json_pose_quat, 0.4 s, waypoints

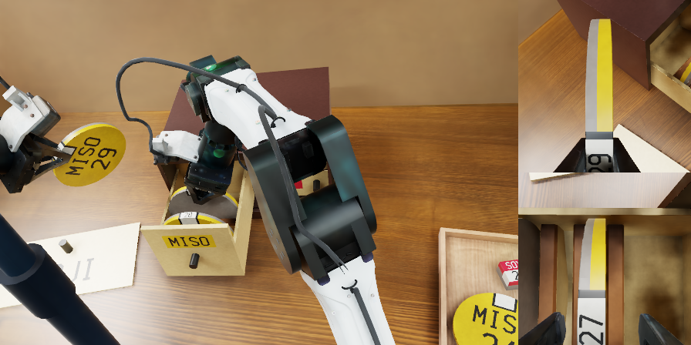R 357 83 150, -4 46 -89, 100 9 1, 40. L 316 278 270, 67 -32 -67, -60 -76 -25, 12. Camera -116 -201 700, 66 24 -71, 18 -97 -16
{"right": {"position": [0.357, 0.083, 0.150], "rotation": [0.175, -0.655, -0.716, -0.164], "gripper": 0.040}, "left": {"position": [0.316, 0.278, 0.270], "rotation": [0.021, 0.844, -0.348, 0.408], "gripper": 0.012}}

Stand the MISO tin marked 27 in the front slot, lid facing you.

{"right": {"position": [0.355, 0.082, 0.150], "rotation": [0.176, -0.656, -0.716, -0.160], "gripper": 0.035}, "left": {"position": [0.316, 0.278, 0.269], "rotation": [0.021, 0.845, -0.347, 0.406], "gripper": 0.000}}
